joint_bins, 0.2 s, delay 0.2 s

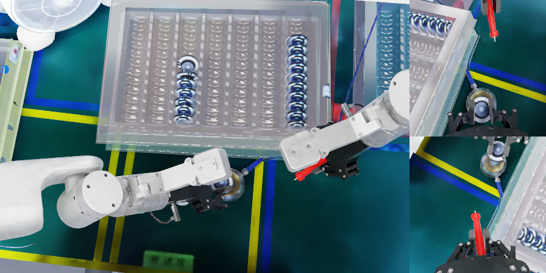R joints 84 52 -106 -106 24 13 61, 306 -102 114, -22 36 -91, 86 52 0, 13. L joints -58 65 109 -126 -52 17 6, 264 53 68, 28 -65 -71, -92 -40 0, 22. Camera 149 14 890, 23 9 -97, 12 -99 -6

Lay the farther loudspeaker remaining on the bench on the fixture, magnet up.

128 128 128 128 128 128 128 0 129 126 128 131 129 127 128 2
